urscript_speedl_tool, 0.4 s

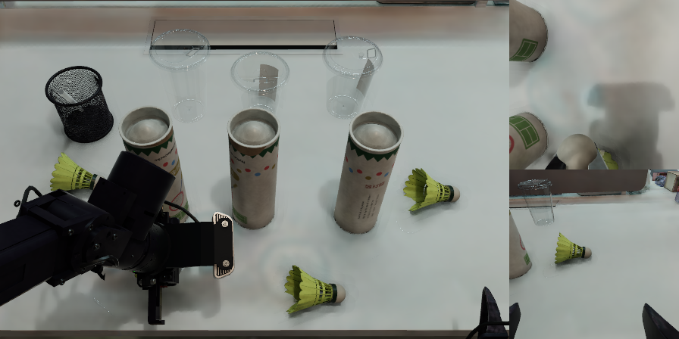R 311 586 242, -1 21 98, 100 5 0, 87. L -102 636 325, 28 89 35, 3 36 -93, 17. Camera 702, -1 81 59, 100 1 0

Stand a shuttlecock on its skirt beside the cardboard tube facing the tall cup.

speedl(in_tool([0.000, 0.000, 0.000, 0.00, 0.00, 0.00]), a=5) # right
rq_move(2) # right
speedl(in_tool([-0.083, -0.074, -0.023, 0.09, 1.51, -1.13]), a=5) # left
rq_move(255) # left
